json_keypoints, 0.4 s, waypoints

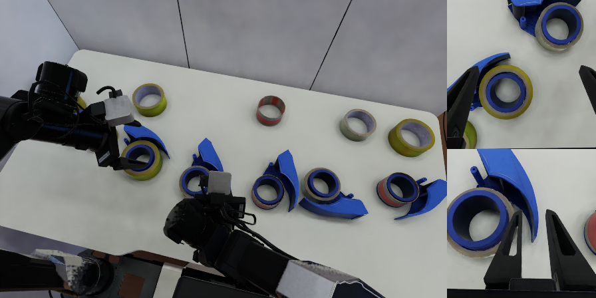R 261 55 89, 83 13 -54, 15 -99 -1, 23. L 280 241 183, 32 -55 -77, -87 -49 -1, 96. Camera 77 8 690, 41 10 -91, 23 -97 0
{"right": {"points": [161.0, 39.2, 153.9, 257.5, 76.6, 89.4, 264.1, 33.8, 89.1]}, "left": {"points": [241.5, 307.2, 275.6, 229.4, 212.0, 183.0, 330.5, 269.5, 183.7]}}

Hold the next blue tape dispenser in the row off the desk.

{"right": {"points": [162.6, 36.7, 101.7, 260.3, 72.0, 38.0, 266.1, 29.8, 37.8]}, "left": {"points": [241.9, 307.0, 275.7, 229.4, 211.5, 183.4, 331.0, 269.0, 183.9]}}
